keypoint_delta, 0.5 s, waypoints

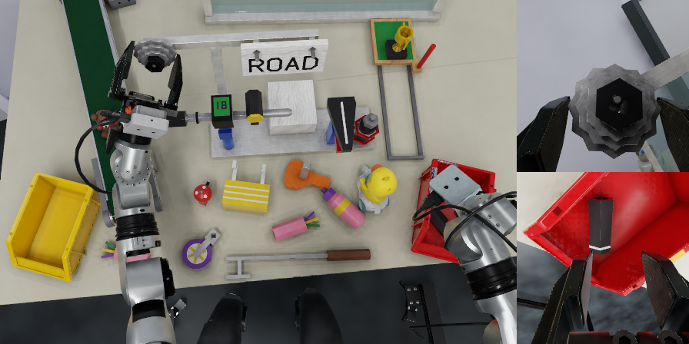R 350 725 129, 13 97 19, 78 -22 59, 38. L -149 537 333, 30 -51 81, 87 49 -1, 62. Camera 821, 0 96 28, 100 0 0

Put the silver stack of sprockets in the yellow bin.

R500500500497501498504499503 L503496460491494501508504500
